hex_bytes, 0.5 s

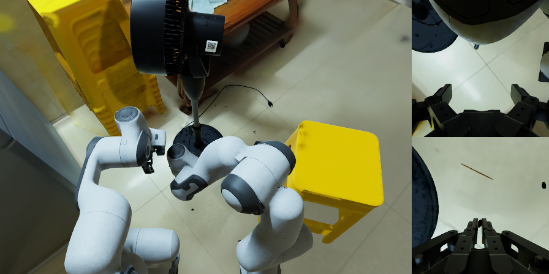R -131 1180 434, 0 100 0, -17 0 -99, 7. L -239 934 431, 3 100 -1, 4 -1 -100, 85. Camera 1243, -2 86 50, 100 2 0

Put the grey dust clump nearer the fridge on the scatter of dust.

7FC801803800800800FFF800800800800800800003
